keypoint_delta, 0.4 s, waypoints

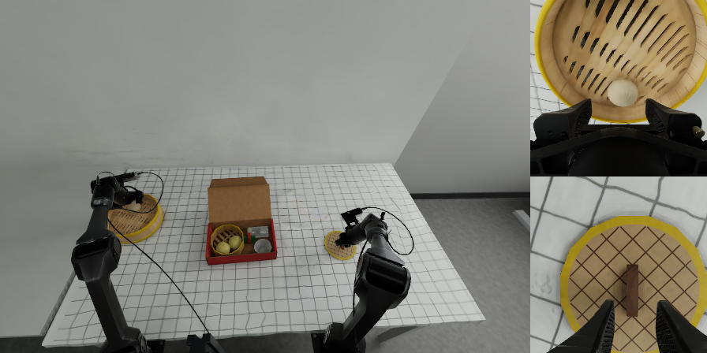R 335 853 451, -11 96 26, 93 0 37, 27. L -557 810 593, -11 93 35, -94 1 -33, 71. Camera 910, 1 73 68, 100 -2 0

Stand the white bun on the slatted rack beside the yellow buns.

R500500500496500499504500502 L495509506496499496493500502
